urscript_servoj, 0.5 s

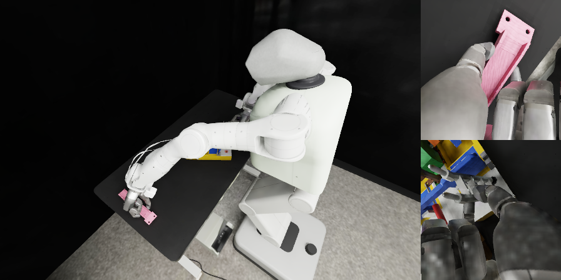R joints 102 -58 -52 110 133 -16 -11, 351 -148 103, 80 35 -48, 50 -83 24, 6, tips -39 -88 191, -40 -102 193, -24 -79 96, -4 -83 91, 16 -88 80. L joints 90 -17 -113 35 26 18 -23, 437 527 38, -46 3 -89, 30 94 -12, 37, tips -46 72 198, -46 119 198, -25 76 100, -5 79 94, 14 83 85. Camera -22 656 935, 36 -57 -74, -84 -54 0
servoj([1.7877, -1.0073, -0.9044, 1.9141, 2.3156, -0.2751, -0.1976]) # right
rq_move(239) # right
set_thumb([-0.039, -0.088, 0.191]) # right
set_index([-0.040, -0.102, 0.193]) # right
set_middle([-0.024, -0.079, 0.096]) # right
set_ring([-0.004, -0.083, 0.091]) # right
set_little([0.016, -0.088, 0.080]) # right
servoj([1.5693, -0.3049, -1.9775, 0.6024, 0.4566, 0.3220, -0.3993]) # left
rq_move(155) # left
set_thumb([-0.046, 0.072, 0.198]) # left
set_index([-0.046, 0.119, 0.198]) # left
set_middle([-0.025, 0.076, 0.100]) # left
set_ring([-0.005, 0.079, 0.094]) # left
set_little([0.014, 0.083, 0.085]) # left

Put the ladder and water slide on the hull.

rq_move(255) # right
set_thumb([-0.039, -0.088, 0.192]) # right
set_index([-0.040, -0.101, 0.193]) # right
servoj([1.6557, -0.2855, -2.0004, 0.7142, 0.4370, 0.2991, -0.3746]) # left
rq_move(200) # left
